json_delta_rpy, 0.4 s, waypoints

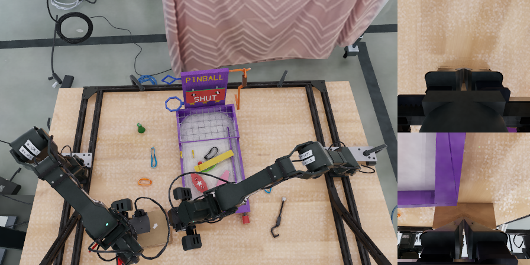R -177 119 40, -13 70 -70, -98 -19 0, 0. L -204 250 37, 3 -10 -100, 98 20 1, 0. Camera -312 22 997, 43 1 -90, -2 -100 -2

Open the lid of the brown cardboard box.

{"right": {"position": {"x": 1.1, "y": 4.3, "z": -0.2}, "rotation": {"roll": -0.4, "pitch": -0.3, "yaw": -0.5}}, "left": {"position": {"x": 6.3, "y": -9.4, "z": 2.5}, "rotation": {"roll": 0.2, "pitch": 0.1, "yaw": 0.1}}}
